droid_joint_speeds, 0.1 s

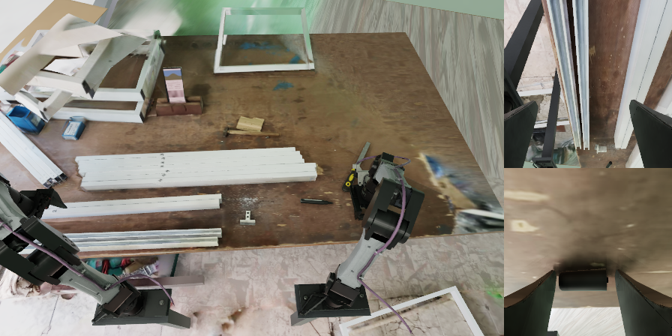R joints -27 112 74 -52 1 -29, 272 -473 13, -2 -1 -100, 2 -100 1, 55. L joints 49 102 99 -86 0 -41, 213 523 178, 2 1 -100, 100 1 2, 85. Camera -120 -45 978, 53 -2 -85, -3 -100 1

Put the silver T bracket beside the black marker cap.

[0.00, -0.15, 0.36, -0.60, 0.00, 0.00, 0.36, 0.00, 0.00, 0.00, 0.00, 0.00, 0.00, 0.00]
